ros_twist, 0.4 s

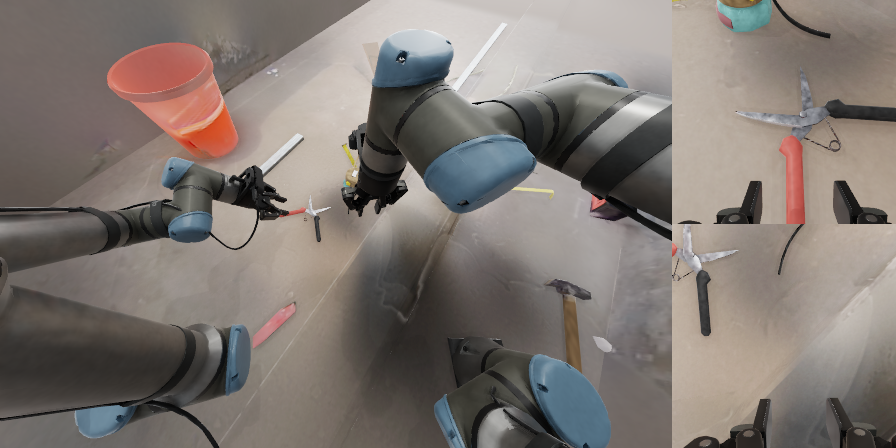R 359 -74 232, 0 0 -100, 16 -99 0, 39. L 466 191 62, 16 -62 -77, -97 -25 0, 50. Camera 122 1 650, 43 1 -90, 1 -100 -1

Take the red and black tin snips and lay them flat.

right_twist: {linear: {x: 0.000, y: 0.000, z: 0.000}, angular: {x: 0.00, y: 0.00, z: 0.00}}
right_gripper: {position: 0.040}
left_twist: {linear: {x: -0.002, y: 0.011, z: 0.013}, angular: {x: 0.00, y: 0.00, z: 0.00}}
left_gripper: {position: 0.050}
